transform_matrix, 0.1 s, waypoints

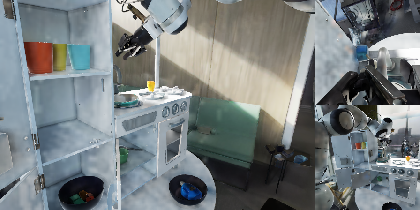R 793 26 652, 67 40 -62, 24 -92 -32, 45. Camera 46 472 672, 72 -64 -27, -66 -75 4
matrix: 0.700 0.240 0.673 0.793 -0.068 -0.915 0.397 0.026 0.711 -0.324 -0.625 0.652; gripper: 0.045

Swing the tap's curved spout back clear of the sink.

matrix: 0.715 0.192 0.672 0.781 -0.099 -0.924 0.369 0.030 0.692 -0.330 -0.642 0.644
